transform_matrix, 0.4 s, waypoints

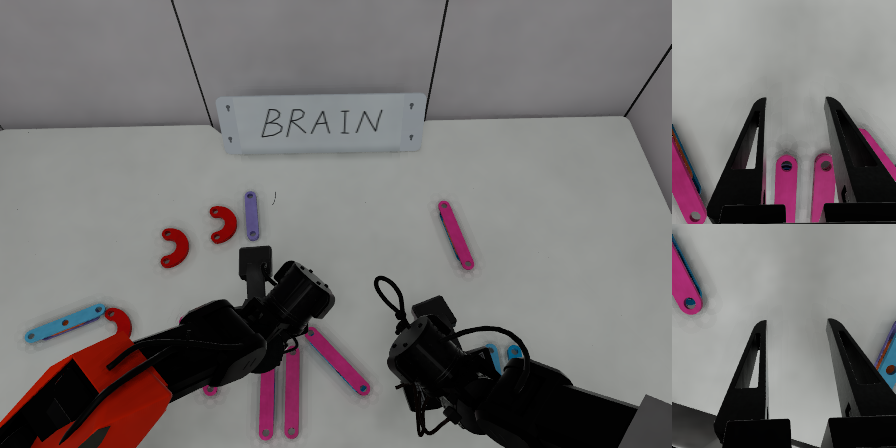R 235 -131 78, 44 17 -88, 35 -94 -1, 36. L 329 99 70, 60 4 -80, 6 -100 -1, 36. Camera 40 -4 847, 48 0 -87, -2 -100 -1
right matrix: 0.824 0.353 0.443 0.235 0.309 -0.935 0.172 -0.131 0.476 -0.005 -0.880 0.078; gripper: 0.036
left matrix: 0.799 0.062 0.598 0.329 0.045 -0.998 0.043 0.099 0.599 -0.008 -0.801 0.070; gripper: 0.036

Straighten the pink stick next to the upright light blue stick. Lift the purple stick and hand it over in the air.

right matrix: 0.656 0.672 0.345 0.251 0.595 -0.741 0.312 -0.019 0.465 0.000 -0.885 0.067
left matrix: 0.678 0.102 0.728 0.459 0.069 -0.995 0.075 0.131 0.732 -0.001 -0.682 0.063
